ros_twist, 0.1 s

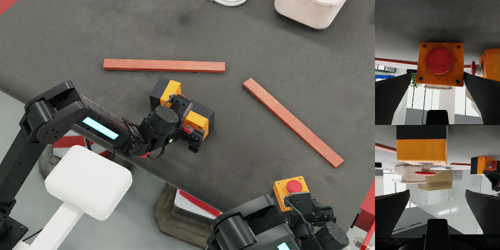R 408 -332 103, 77 57 -30, -60 80 -3, 83. L 503 8 57, 83 -15 -53, 13 99 -7, 84. Camera -297 -466 1350, 50 30 -81, 52 -86 0

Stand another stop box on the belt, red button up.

right_twist: {linear: {x: 0.000, y: 0.000, z: 0.000}, angular: {x: 0.00, y: 0.00, z: 0.00}}
right_gripper: {position: 0.084}
left_twist: {linear: {x: 0.085, y: 0.002, z: -0.044}, angular: {x: 0.24, y: -0.01, z: 0.35}}
left_gripper: {position: 0.084}
